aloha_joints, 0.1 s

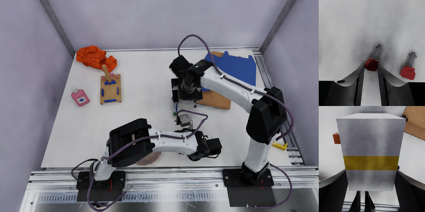R joints 40 108 94 -60 12 33, 314 -61 124, 34 3 -94, 9 -100 0, 70. L joints -80 120 82 -56 -42 -95, 153 -44 21, 64 17 -75, 25 -97 0, 22. Camera -137 47 855, 50 1 -86, -1 -100 -2
[-1.388, 2.094, 1.429, -0.971, -0.731, -1.651, 0.26, 0.690, 1.891, 1.641, -1.048, 0.203, 0.576, 0.83]

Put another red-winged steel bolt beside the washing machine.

[-1.388, 2.094, 1.429, -0.971, -0.731, -1.650, 0.44, 0.691, 1.900, 1.645, -1.047, 0.205, 0.578, 0.34]
